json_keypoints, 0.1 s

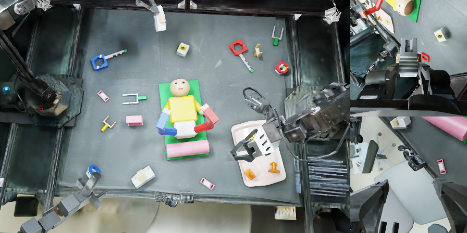R -189 -133 237, -23 67 -70, 45 -57 -69, 56. L 254 106 217, -35 -79 -51, 66 18 -73, 31. Camera -292 25 909, 28 0 -96, 5 -100 1
{"right": {"points": [-161.6, -213.7, 320.8, -206.6, -111.3, 262.9, -172.4, -154.6, 210.1]}, "left": {"points": [295.9, 200.0, 278.1, 270.9, 110.3, 198.2, 237.1, 101.0, 235.6]}}

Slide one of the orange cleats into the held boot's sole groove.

{"right": {"points": [-183.8, -221.6, 305.5, -226.6, -127.9, 232.8, -188.0, -177.1, 187.7]}, "left": {"points": [293.4, 201.2, 287.3, 258.0, 107.3, 220.7, 244.7, 104.1, 235.2]}}
